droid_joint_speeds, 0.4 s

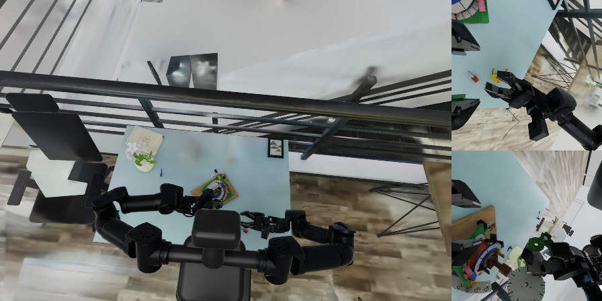R joints -40 -75 107 -109 8 -39 -9, 168 -126 190, 12 95 -29, 87 4 48, 46. L joints -40 62 -73 -145 78 37 5, 192 -14 280, 0 -83 -56, -89 -25 37, 68. Camera 72 -22 1427, 37 1 -93, 8 -100 2

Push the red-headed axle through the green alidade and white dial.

[0.70, 0.23, 0.05, 0.52, -0.64, -0.10, -0.45, 0.60, 0.00, 0.00, 0.00, 0.00, 0.00, 0.00, 0.00, 0.74]
